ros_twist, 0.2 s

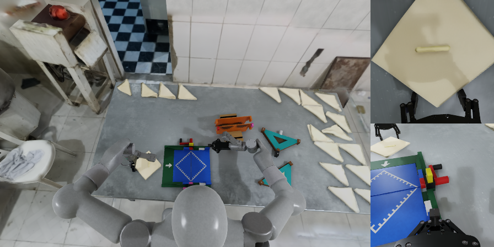R 496 -119 65, 19 90 -38, 98 -21 -1, 0. L 399 356 13, 0 1 -100, -100 3 0, 71. Camera 14 45 1227, 49 -1 -87, -1 -100 0

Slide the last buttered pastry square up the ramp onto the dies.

right_twist: {linear: {x: 0.000, y: 0.000, z: 0.000}, angular: {x: 0.00, y: 0.00, z: 0.00}}
right_gripper: {position: 0.000}
left_twist: {linear: {x: -0.004, y: -0.094, z: -0.001}, angular: {x: 0.00, y: 0.00, z: 0.00}}
left_gripper: {position: 0.071}
